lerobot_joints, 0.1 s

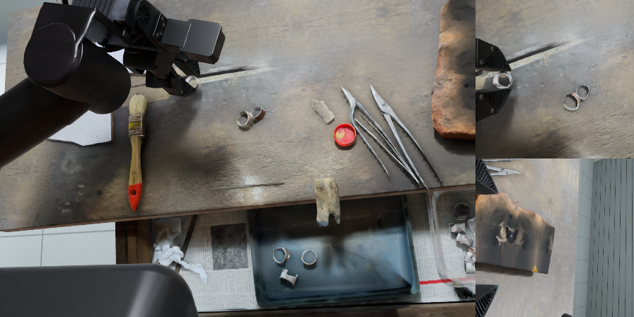R joints 22 -9 -30 -152 8 69 53, 365 -339 145, 76 22 -61, 25 -97 -3, 103. L joints -59 40 -71 -104 -28 47 -91, 454 163 62, -2 -1 -100, -98 22 1, 22. Camera 142 -202 869, 20 31 -93, 6 -95 -30
{"right_j1.pos": 22.4, "right_j2.pos": -8.7, "right_j3.pos": -30.4, "right_j4.pos": -151.9, "right_j5.pos": 8.4, "right_j6.pos": 68.9, "right_j7.pos": 53.2, "right_grip.pos": 100, "left_j1.pos": -58.5, "left_j2.pos": 40.1, "left_j3.pos": -70.8, "left_j4.pos": -104.2, "left_j5.pos": -28.0, "left_j6.pos": 46.5, "left_j7.pos": -91.1, "left_grip.pos": 21}

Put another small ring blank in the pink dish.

{"right_j1.pos": 22.4, "right_j2.pos": -8.7, "right_j3.pos": -30.4, "right_j4.pos": -151.9, "right_j5.pos": 8.4, "right_j6.pos": 68.9, "right_j7.pos": 53.2, "right_grip.pos": 100, "left_j1.pos": -64.2, "left_j2.pos": 42.1, "left_j3.pos": -68.9, "left_j4.pos": -89.3, "left_j5.pos": -21.9, "left_j6.pos": 19.5, "left_j7.pos": -88.3, "left_grip.pos": 9}
